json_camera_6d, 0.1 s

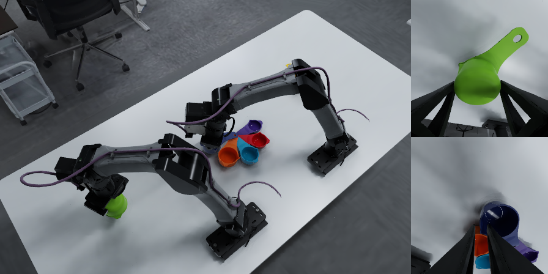R 15 27 1162, -13 51 85, 21 -82 53, 19. L -287 194 1021, -1 54 84, 46 -74 49, 73. Camera 1059, 1 -55 -84
{"right": {"position": [0.015, 0.027, 1.162], "rotation": [-0.969, -0.246, -0.001, 0.208, -0.823, 0.529], "gripper": 0.019}, "left": {"position": [-0.287, 0.194, 1.021], "rotation": [-0.888, -0.390, 0.243, 0.460, -0.743, 0.487], "gripper": 0.073}}

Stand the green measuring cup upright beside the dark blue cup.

{"right": {"position": [0.013, 0.014, 1.144], "rotation": [-0.960, -0.278, -0.037, 0.217, -0.820, 0.529], "gripper": 0.019}, "left": {"position": [-0.288, 0.195, 1.023], "rotation": [-0.887, -0.389, 0.247, 0.461, -0.741, 0.489], "gripper": 0.070}}
